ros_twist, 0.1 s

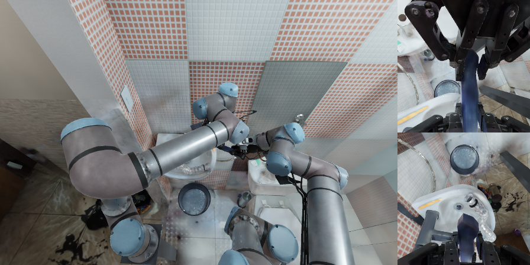R 376 -138 249, 26 57 -78, -91 41 0, 30. L 403 -81 249, -19 0 -98, -89 41 17, 26. Camera -78 17 940, 63 2 -78, 3 -100 0

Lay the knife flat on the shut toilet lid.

right_twist: {linear: {x: 0.000, y: 0.000, z: 0.000}, angular: {x: 0.00, y: 0.00, z: 0.00}}
right_gripper: {position: 0.000}
left_twist: {linear: {x: 0.000, y: 0.000, z: 0.000}, angular: {x: 0.00, y: 0.00, z: 0.00}}
left_gripper: {position: 0.005}
